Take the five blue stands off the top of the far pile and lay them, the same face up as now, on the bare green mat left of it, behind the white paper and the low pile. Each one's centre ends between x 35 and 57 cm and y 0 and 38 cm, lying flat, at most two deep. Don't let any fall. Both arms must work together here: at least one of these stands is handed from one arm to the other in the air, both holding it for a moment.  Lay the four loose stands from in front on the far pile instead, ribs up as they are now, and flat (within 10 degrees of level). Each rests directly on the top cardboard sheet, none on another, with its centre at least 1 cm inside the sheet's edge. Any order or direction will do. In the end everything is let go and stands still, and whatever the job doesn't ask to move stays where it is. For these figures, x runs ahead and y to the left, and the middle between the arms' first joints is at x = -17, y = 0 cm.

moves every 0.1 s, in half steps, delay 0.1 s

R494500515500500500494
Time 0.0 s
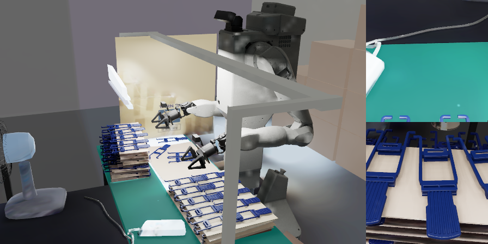C520 R456684734411535470468499595089e608676781 L502689619414539468466503594089e649674678

R484498529500502500494 L498494499
R474498549501504498486 L498494501
R470498554499504496490 L498494501
R466498555499504496486
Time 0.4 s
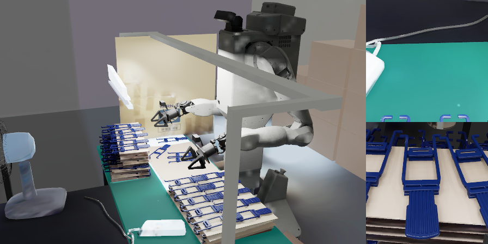C520 R453684743411537472470499595073e606676784 L502689619414539468466503594089e649674678

R466496555501504498492e469506529
R466496555501502498488e468506531
R467498559501502498493
R467498559501504498492
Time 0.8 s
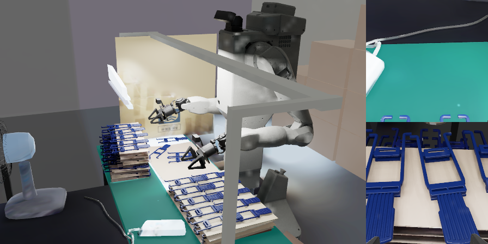C520 R447684755411539475472498596057e601677788 L502689619414539468466503594089e649674678

R468498553499504496500
R468498553
R468496553499504498500
R477498535
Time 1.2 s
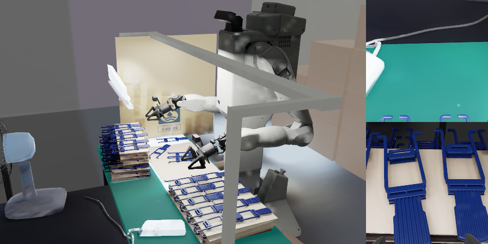C520 R442684767412541477474499597054e597678792 L502689619414539468466503594089e649674678

R481500524
R484502520
R483502524501502498500
R485500525
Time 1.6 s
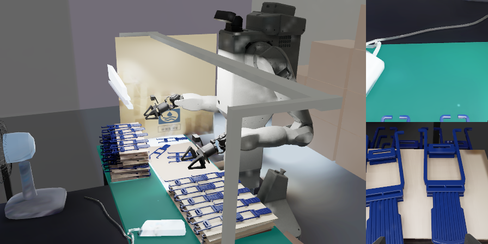C520 R439684771412542477475499597054e594678794 L502689619414539468466503594089e649674678

R487498515
R488504511
R491506510
R491508508
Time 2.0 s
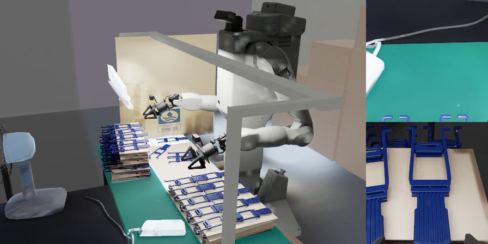C520 R437686774412542478475498597054e593678796 L502689619414539468466503594089e649674678

R491508510
R491506508
R495500505
R496496499
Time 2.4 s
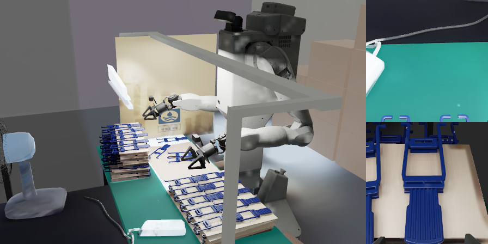C520 R437687776412543478475498597054e592678796 L502689619414539468466503594089e649674678

R497496497
R496496499
R496496499
R496498499
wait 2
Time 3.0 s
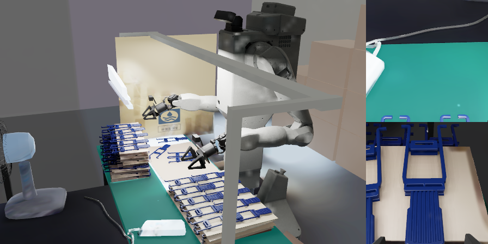C520 R436687776412542478475499597054e592678796 L502689619414539468466503594089e649674678

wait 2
R488508497501502498500
R477516493501500496500
R460524488502498494500
R451530484502498492500
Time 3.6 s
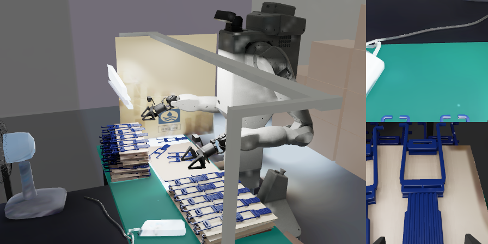C520 R433690775413544478475500597054e587679795 L502689619414539468466503594089e649674678

R451534488502498494500
R457536490
R474534495
R487530496
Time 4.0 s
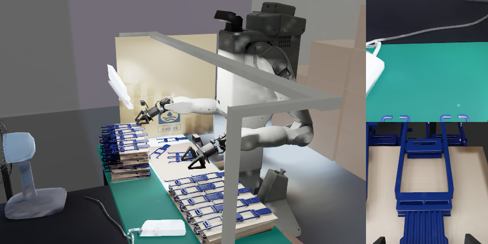C520 R425695773414546477475500597054e580680795 L502689619414539468466503594089e649674678

R496516499
R498504499
R501500498502500499460
R501500498502500499460
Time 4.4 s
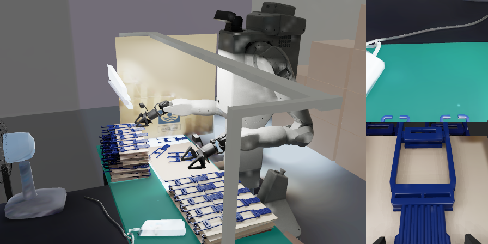C520 R424699773415547477475500597040e579681794 L502689619414539468466503594089e649674678

R500500500502500501473
R501500498500500500475
R500500500500500500475
R500502500500500500475
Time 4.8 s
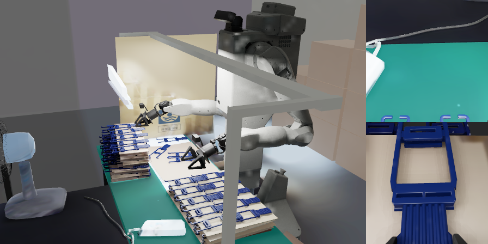C520 R424699773415547478475500597038e579681794 L502689619414539468466503594089e649674678

R500490500
R500480500
R500458500
R498444499
R498450501
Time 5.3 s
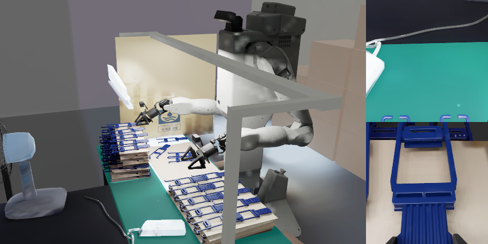C520 R425693772415548477474500597038e578681795 L502689619414539468466503594089e649674678

R495462503
R498484501
R499494502
R499498504
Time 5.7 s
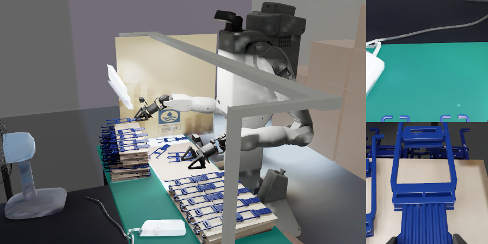C520 R424689772415547477474499596038e577680795 L502689619414539468466503594089e649674678

R499498504
R499498504
R499498504
hold
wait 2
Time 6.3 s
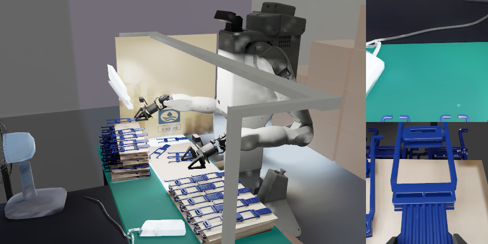C520 R424689772415547477474500597038e578680795 L502689619414539468466503594089e649674678

hold
R509500492501496504490 L499500504496506501500
R519502483499492510490 L495496509491510502500
R537502467498484520490 L491494516482518503500
R554514455497478524490 L491494523478524504500
R563518454497476524490 L491496524476528504500
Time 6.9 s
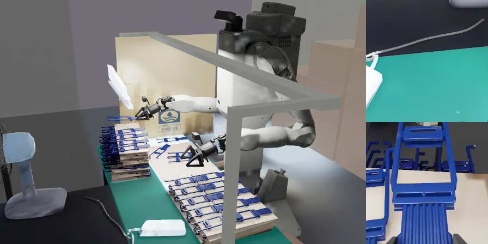C520 R427687768411536471468498595038e582679797 L500687621410533472473510596089e651674673

R562516457497478526490 L494498521474526503500
R561514455499478527490 L491496523474526503496
R562516451499476527490 L491496524476526504500
R561516453497476526490 L491496524476526504495
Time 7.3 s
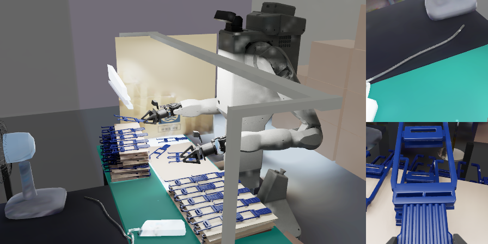C520 R438687759412517456454491588038e594676800 L498685626405527483490526596087e655672661

R558514456496478528490 L490496522476526506500
R557514454499478527490 L489494524476528506500
R556514449499476527490 L490494522476526504500
R553510446501476525490 L488492521476526504500
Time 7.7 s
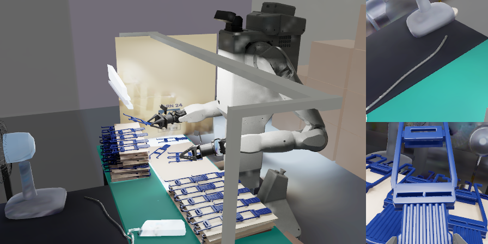C520 R449688749419498442443483580038e599674802 L496684631402521496505541591084e657670649

R549508445505478526490 L487492523476526506500
R544504440509478526490 L488492521476526506500
R538502438511478526490 L490494520474526503500
R533498435516478525490 L490494522474526503500
